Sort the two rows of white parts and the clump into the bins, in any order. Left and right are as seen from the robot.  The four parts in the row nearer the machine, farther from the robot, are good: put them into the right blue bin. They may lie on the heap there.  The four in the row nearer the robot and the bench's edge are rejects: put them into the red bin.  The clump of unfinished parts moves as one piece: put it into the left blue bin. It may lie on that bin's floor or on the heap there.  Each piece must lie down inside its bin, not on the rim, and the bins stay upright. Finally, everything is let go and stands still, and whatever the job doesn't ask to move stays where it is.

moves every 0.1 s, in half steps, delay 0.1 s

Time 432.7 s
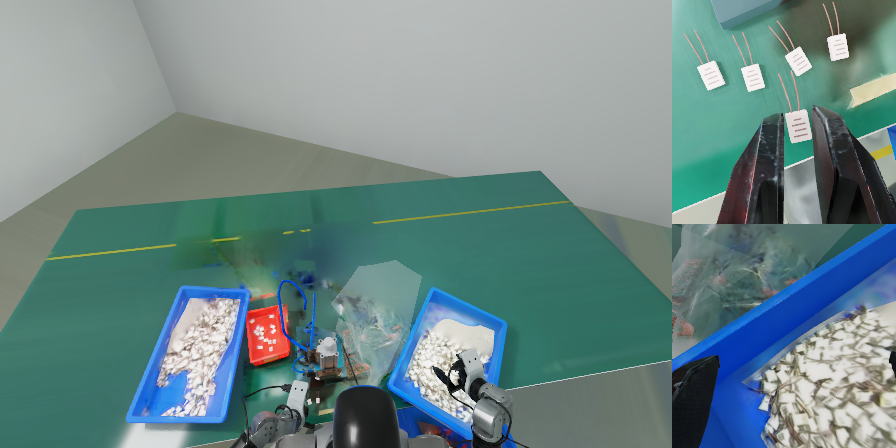C547 R586726322464559572592509539083e592722259 L482765297520591536597486480010e441715251

L478484520506496495491
L476484522506494497491
L476486520504494500491e490472503
L476486522506496499491e491472507
L478486522506494497491
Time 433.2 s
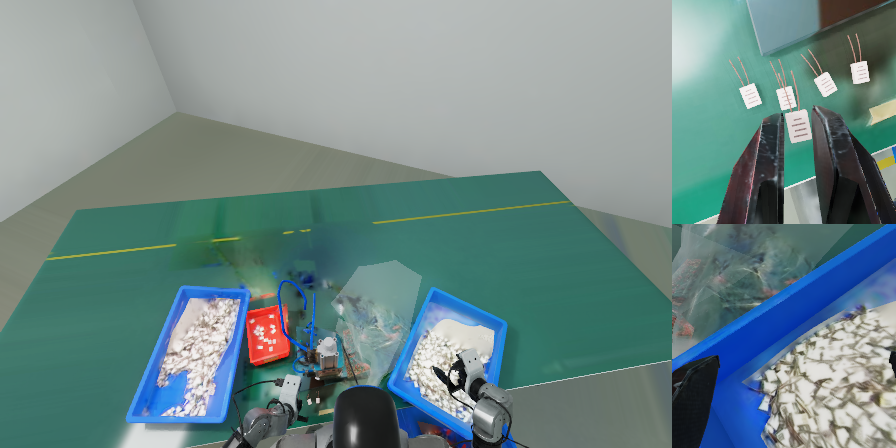C547 R586726322464559572592509539083e592722259 L477762301520589540597486482010e439711251

L478486526508492499491
L475484531508492501491
L474486527506494501491
L474488525506494501491
L474488525506492501491
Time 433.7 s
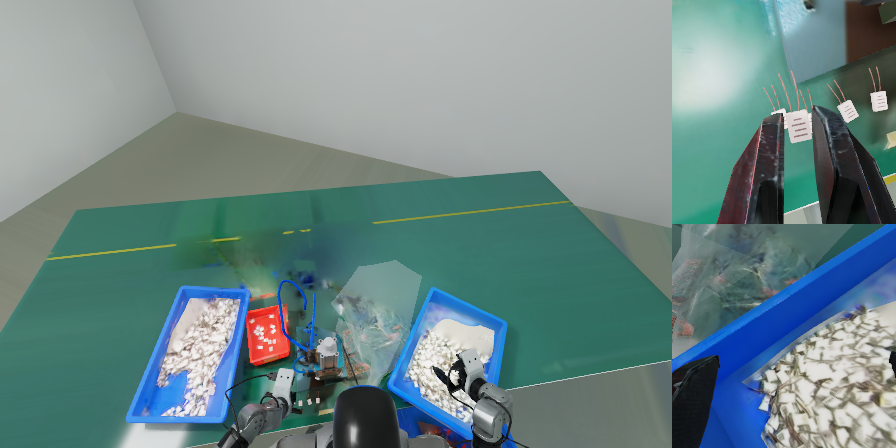C547 R586726322464559572592509539083e592722259 L472759306518587545598487486010e438707251

L474488525506492501491
L474488525506492501491
L474488527506494501491
L474488527506494501491
L475488529506492503491
